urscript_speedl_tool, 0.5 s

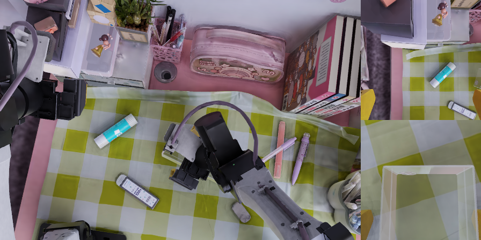R 11 925 134, -50 84 22, 43 2 90, 94. L -231 658 210, 8 89 45, 99 -1 -14, 94. Camera 955, 0 97 22, 100 0 0

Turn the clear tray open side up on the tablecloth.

speedl(in_tool([-0.001, -0.003, 0.001, 0.01, 0.00, 0.00]), a=5) # right
rq_move(85) # right
speedl(in_tool([0.000, 0.000, 0.000, 0.00, 0.00, 0.00]), a=5) # left
rq_move(0) # left
